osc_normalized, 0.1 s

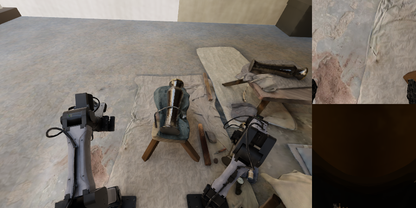R 293 -505 40, 4 -7 -100, -65 -76 2, 75. L 278 277 301, 48 0 -88, 2 -100 1, 94. Camera -115 28 870, 68 -1 -73, -2 -100 0

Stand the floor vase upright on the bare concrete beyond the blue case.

[0.011, -0.006, 0.057, -0.026, -0.008, 0.005, 0.27, 0.000, 0.000, 0.000, 0.000, 0.000, 0.000, -1.00]
